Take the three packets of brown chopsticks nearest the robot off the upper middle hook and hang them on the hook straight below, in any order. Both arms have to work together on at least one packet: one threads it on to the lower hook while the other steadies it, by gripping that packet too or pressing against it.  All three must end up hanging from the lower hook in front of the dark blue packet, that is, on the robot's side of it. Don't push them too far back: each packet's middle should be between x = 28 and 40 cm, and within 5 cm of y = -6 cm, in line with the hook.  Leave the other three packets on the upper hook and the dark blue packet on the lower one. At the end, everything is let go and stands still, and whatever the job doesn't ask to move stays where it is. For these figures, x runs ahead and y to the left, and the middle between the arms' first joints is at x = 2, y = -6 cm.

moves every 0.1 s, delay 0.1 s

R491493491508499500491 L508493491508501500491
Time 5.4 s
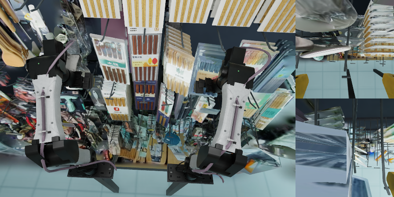C558 R565655360502589545600500496094 L427655366502589546600500495094

R483486483516497500491 L517486483516503499491
R475476475523496501486 L524476475523504499487
R470469472527495502490 L530469471527505498491
R465468476526494504487 L534468475526506496487
R462469482523494506491 L537469481523506494491
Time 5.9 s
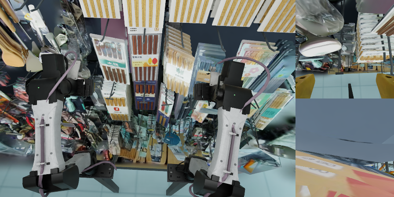C558 R557647352501573568600497501071 L434647357504572569599504490073

R456464490522493507489 L541464489522507493488
R455460494521495508492 L543460493521506492492
R457456497521497509489 L543456496521504492489
R461454499521499509492 L540453498520502492492
R463450501521501509489 L537449499521500491488
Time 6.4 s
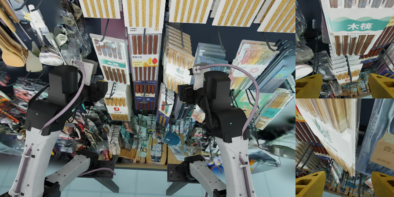C558 R533631350480547586597500522053 L457631353526547584595501470054

R465447501522502509492 L534444501523499491492
R468442501524502509489 L533440501524499491489
R469442502523502509492 L532440500523499492492
R468444502522501508489 L533441500523500492489
R466444501522500506492 L534442500523501494492
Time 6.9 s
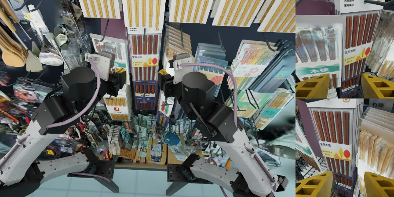C558 R512611351467515593594502533034 L478610353539514591592498461036

R482461500515501502500 L518461499515500498500
R499478499508503499500 L503478498508498501500
R507487499504503500500 L496487498504498500500
R509484496504502503500 L493483495504499497500
R507485496503501504500 L494484494503500497500
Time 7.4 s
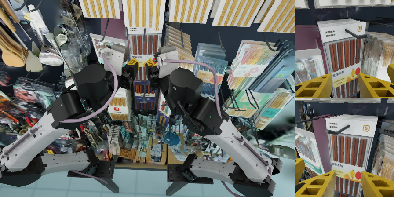C558 R505606353468506594594496533031 L485605354539506592592503461032

R507485496503501504500 L494484494503500497500
R507485495503501504500 L495484494503500496500
R507485495503501504500 L495484494503501496500
R506485495503501504500 L495484494503501496500
R506485495503500504500 L495484494503501496500
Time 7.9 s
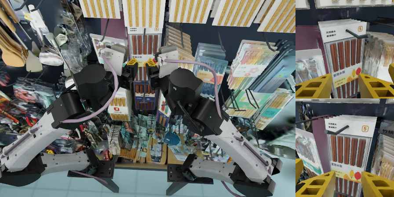C558 R505606353468506595595496532031 L485605354539506592592503461032

R506485496503500504500 L495484494503501496500
R506485496503500504500 L495484494503501496500
R506485496503500504500 L495484494503501496500
R506485496503500504500 L495486495503501497500
R506485496503500504500 L497489496502501498500
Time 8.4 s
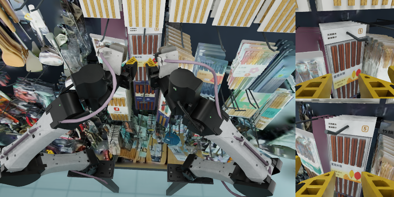C558 R505605353468506595595496532031 L484603354539503592592502461032

R506487496503500504500 L499494497
R505490496502500503500 L501498499
R503494497
R502497499
R501498499
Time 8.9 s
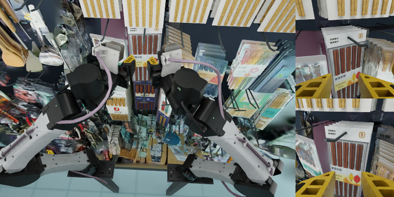C558 R506602352468503595595498532031 L483601353539502592592502461032

hold
hold
hold
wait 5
R502498514502497501500 L500497515502503499500
R504494528503494501500 L499495529503506499500
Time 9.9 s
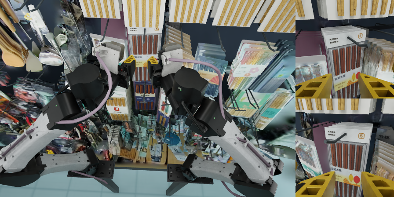C558 R507601353469502595595499531031 L483601354540501592592501460032

R501494535504490501500 L501495537503509499500
R491496537504484500500 L508497537504514499500
R486496537505481501500 L511495537505517498500
R485498536505481500500 L510496534505517499500
R486500530504483500500 L511502531503514500500
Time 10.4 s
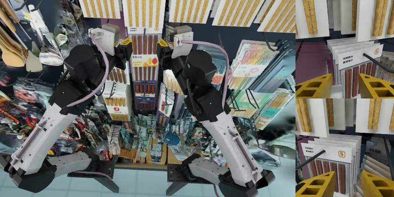C558 R513597371465492593593500535031 L481597372545493589589500455032

R487504528503487500500 L510503528502511499500
R487505522501490501500 L508502521502508498500
R488506518500493501500 L506501516502505498500
R486506512500495501492 L509501509501503498491
R484504508500497502492 L511502507500501498491
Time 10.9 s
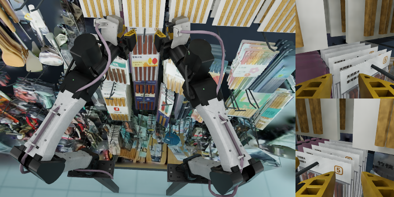C558 R510597379456488589590498544027 L485597380553489584585502447028

R483504506499498502494 L513503506500500498494
R481506506 L514502504
R486506503 L509502500
R485505496498496500500 L507501495
R485505482497494499500 L506501482498502500500
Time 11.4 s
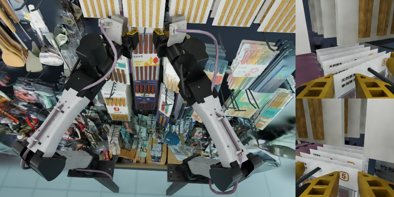C558 R508596380460486591592500540021 L487597381550488586586501450023

R486505470496493498500 L505500470497503501500
R486504459496492498500 L504500460496503502500
R487503458496493498500 L505501459496504502500
R498503474498502498510 L497501469497506502509
R508503490499510499510 L489501480498507502509
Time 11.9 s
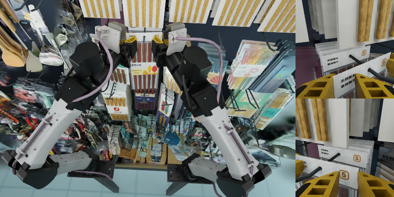C558 R506596366458491590591500542026 L486597368551493586586500449026

R510505511500511499505 L491504486497512502505
R511507525500510499500 L493506487497515502500
R505507532501505500500 L499506486497518502500
R500511537 L502507484497520502500
R497512529499500499500 L503508483496521502500
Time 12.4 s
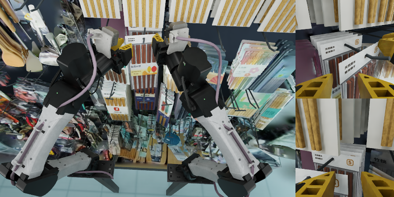C558 R510595373469488594595500531031 L483601365563500577577501437031

R495509519 L503509482496522502500
R498506500496499498496 L504504484498517501500
R500508487492501497500 L504500487500512500500
R502506477490503497493 L503499490501507500500
R505500471491504498495 L499499495501503500500
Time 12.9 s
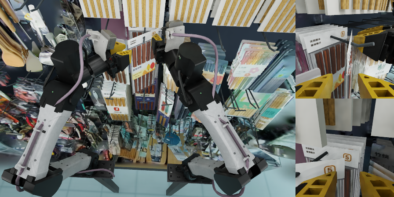C558 R508600373467500595595497533025 L484603361576504564564500424031

R516497468496505501494 L497499497
R522498470500506503500 L496499498
R523503474500505503500 L496499499
R516513483498504501500 L495499499
R510521493496504500481 L497499499
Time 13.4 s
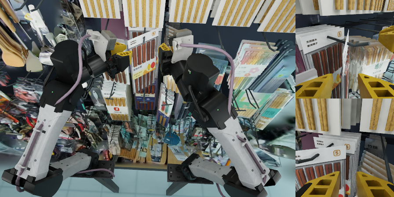C558 R515596358471498596596498529019 L484603360577504563563500423031

R506525498495503499481 L497500499
R505524499495503499500 L497500499
R504520499496502500500 L497500499
R504518499497502500500 L497500500
R503518499497502500500 L497500500
